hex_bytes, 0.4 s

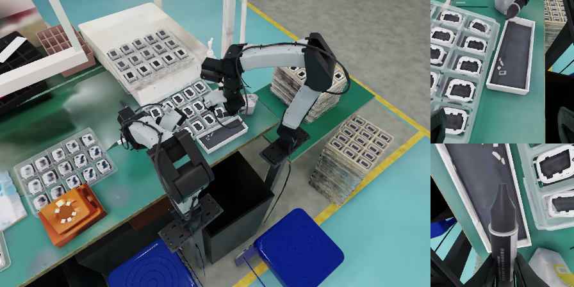R 61 794 656, 2 100 -1, -31 1 95, 17. L -110 771 537, 58 61 53, 72 -8 -69, 93. Camera 912, 0 84 54, 100 0 0

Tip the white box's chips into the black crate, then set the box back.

75C8667B87F87FFA1CFFF6C9823A457508498E010A
